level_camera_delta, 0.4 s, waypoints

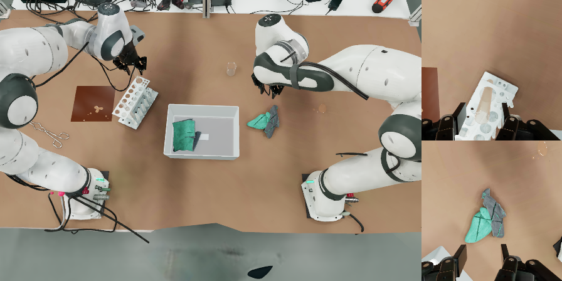R 254 939 531, 21 97 -15, 80 -26 -54, 50. L -326 993 665, -1 100 0, 100 1 4, 48. Camera 1162, 1 95 32, 100 -2 0

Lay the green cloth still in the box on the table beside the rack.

R499500501500500500501 L526432482499500500501
